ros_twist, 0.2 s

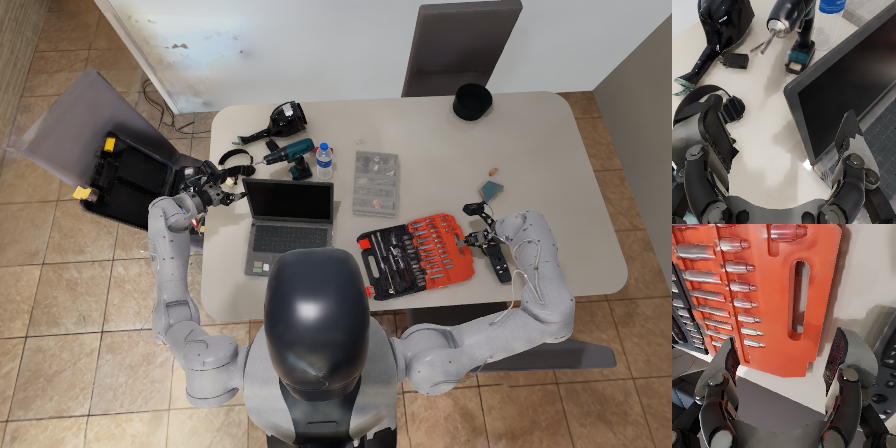R 357 -521 78, 7 35 -93, 22 -92 -33, 80. L 570 284 205, 60 -68 -42, -75 -66 0, 91. Camera 55 -39 1241, 32 -1 -95, -5 -100 -1

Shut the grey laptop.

right_twist: {linear: {x: -0.002, y: 0.001, z: -0.016}, angular: {x: 0.00, y: 0.00, z: 0.00}}
right_gripper: {position: 0.080}
left_twist: {linear: {x: 0.019, y: -0.015, z: -0.010}, angular: {x: -0.04, y: 0.00, z: -0.07}}
left_gripper: {position: 0.090}
